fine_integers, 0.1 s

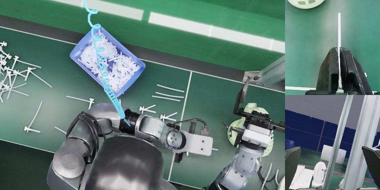R 292 -222 341, 89 7 46, -5 -97 25, 82. L 153 -160 45, 5 -66 -75, -100 -8 0, 3. Camera 108 0 954, 16 5 -99, 27 -96 0
29235,-22187,34096,15225,2793,25310,8180,15324,-15992,4490,18779,-17437,7101,303

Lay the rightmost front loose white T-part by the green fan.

29231,-22183,34104,15208,2793,25320,8180,18413,-14622,2126,20546,-16972,6582,0
